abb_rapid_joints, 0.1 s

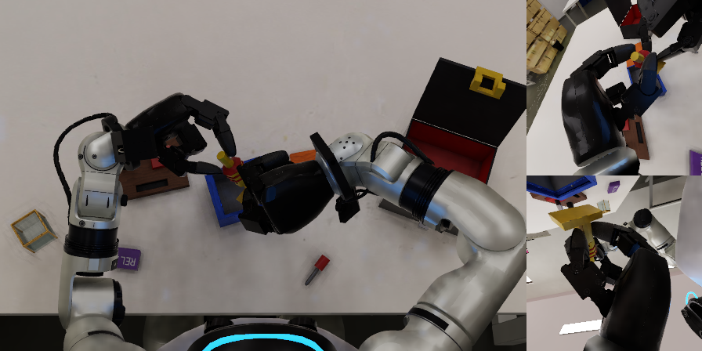R joints -66 -54 83 -3 -90 -18 -62, 265 3 106, 53 62 -58, -80 58 -11, 11, tips 6 76 128, 5 95 124, -40 44 61. L joints -23 21 -3 1 -8 19 -52, 284 39 152, -55 -80 -24, -80 58 -12, 20, tips -2 -73 130, -2 -97 132, -41 -42 56. Camera 0 -15 874, 34 0 -94, -2 -100 -1
T_ROB_R: MoveAbsJ [-65.6,-53.8,82.5,-2.6,-90.1,-17.8,-61.9], vmax, fine, tool0;
T_ROB_R: g_MoveTo 11.1;
T_ROB_R: Set_thumb [6.2,76.3,128.3];
T_ROB_R: Set_index [4.9,95.2,124.5];
T_ROB_R: Set_middle [-40.2,44.3,60.9];
T_ROB_L: MoveAbsJ [-23.3,21.5,-2.6,1.0,-8.2,18.9,-52.0], vmax, fine, tool0;
T_ROB_L: g_MoveTo 19.6;
T_ROB_L: Set_thumb [-2.1,-72.6,129.9];
T_ROB_L: Set_index [-1.7,-96.6,131.7];
T_ROB_L: Set_middle [-40.8,-41.9,55.8];

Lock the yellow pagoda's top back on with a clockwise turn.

T_ROB_R: MoveAbsJ [-65.6,-53.8,82.5,-2.6,-90.1,-17.8,-62.0], vmax, fine, tool0;
T_ROB_R: g_MoveTo 0.0;
T_ROB_R: Set_thumb [6.1,75.9,128.4];
T_ROB_R: Set_index [4.7,96.1,124.8];
T_ROB_L: MoveAbsJ [-21.3,24.5,-4.4,-13.0,-3.6,34.3,-45.9], vmax, fine, tool0;
T_ROB_L: g_MoveTo 27.0;
T_ROB_L: Set_thumb [-2.0,-73.2,129.7];
T_ROB_L: Set_index [-1.6,-96.0,131.5];
